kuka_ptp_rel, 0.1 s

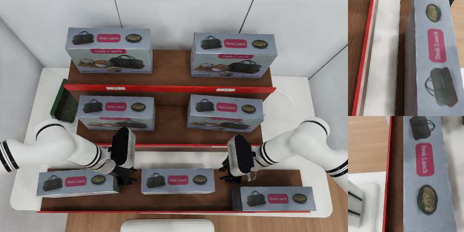R joints 35 75 -113 -95 -90 -87 -230, 259 -171 171, -14 37 -92, 99 2 -14, 23. L joints -52 -63 143 100 76 58 218, 254 119 172, -11 -38 -92, -99 -2 13, 24. Camera 161 13 955, 35 -3 -94, 0 -100 3

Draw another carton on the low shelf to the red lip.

R: PTP_REL {A1 -0.34, A2 0.44, A3 -0.43, A4 0.16, A5 -0.61, A6 0.67, A7 -0.46}
R: GRIP(23.5)
L: PTP_REL {A1 0.45, A2 -0.64, A3 0.41, A4 -0.21, A5 0.79, A6 -0.46, A7 0.07}
L: GRIP(23.4)
